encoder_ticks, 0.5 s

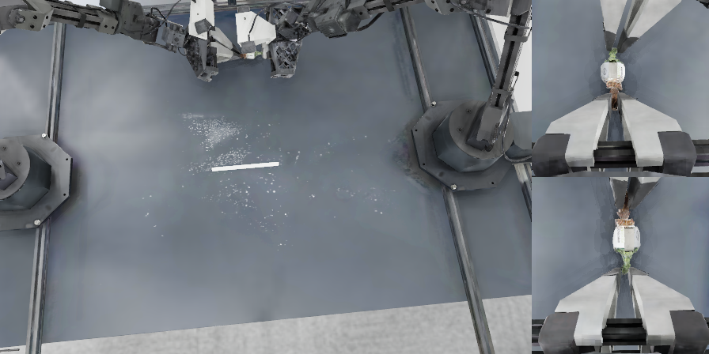R joints -35 22 21 -5 16 -33, 270 -72 31, 27 39 -88, 95 1 30, 7. L joints 43 33 18 78 -33 -45, 272 7 29, 1 -83 -56, -100 0 -1, 5. Camera -277 -25 828, 29 -2 -96, -9 -100 -1
1645,2301,2292,1992,2234,1671,7,2538,2421,2257,2930,1670,1538,5

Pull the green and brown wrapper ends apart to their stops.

1646,2301,2296,1980,2230,1687,18,2541,2419,2257,2929,1670,1538,0
